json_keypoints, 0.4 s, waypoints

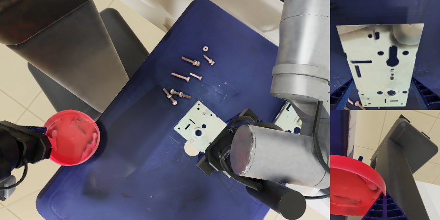R 101 -179 57, -15 20 -97, -82 -57 1, 2. L 345 127 53, -16 -2 -99, 21 -98 -1, 90. Camera 314 7 694, -14 10 -99, 58 81 0
{"right": {"points": [118.4, -203.6, 172.7, 109.4, -173.1, 56.5, 91.7, -185.4, 56.6]}, "left": {"points": [363.9, 129.4, 171.3, 356.1, 73.2, 52.1, 333.0, 180.7, 53.7]}}

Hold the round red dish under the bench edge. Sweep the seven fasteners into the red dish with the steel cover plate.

{"right": {"points": [64.7, -181.4, 166.7, 54.2, -150.4, 50.8, 37.8, -161.9, 50.9]}, "left": {"points": [354.8, 153.6, 174.4, 348.9, 115.5, 55.7, 323.8, 179.6, 56.3]}}
